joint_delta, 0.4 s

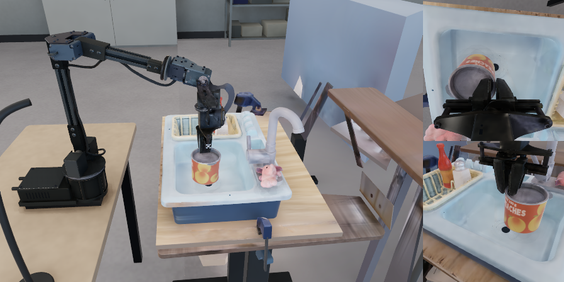R joints -10 -1 13 1 77 -17, 287 -50 137, 0 1 -100, -11 99 1, 6. Camera 256 -690 530, 6 86 -51, 100 -7 0

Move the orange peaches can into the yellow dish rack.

R501494497501503501494
